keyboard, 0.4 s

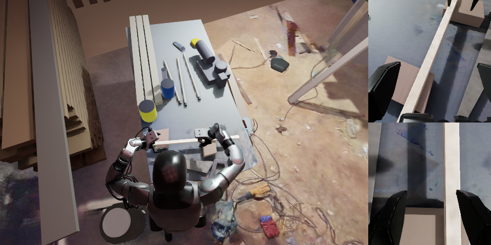R 103 993 424, -51 86 -5, -7 2 100, 49. L -105 924 394, 76 55 36, 41 3 -91, 82. Camera 1073, 1 88 48, 100 -1 0

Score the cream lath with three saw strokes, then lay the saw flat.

R> d14 r17 s30 j3
